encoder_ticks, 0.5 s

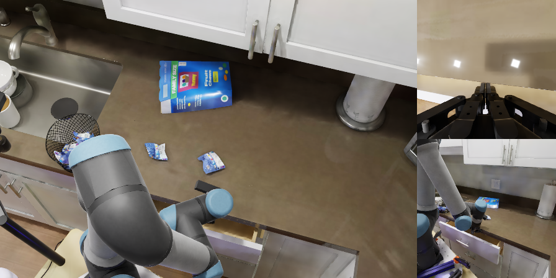R joints -213 -79 149 -149 -71 -52, 342 34 -35, 2 37 -93, 29 -89 -35, 1. Camera -84 -296 1371, 43 27 -86, 53 -85 0
-374,1148,3743,354,1239,1461,1

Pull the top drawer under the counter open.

-391,1148,3772,356,1188,1454,0
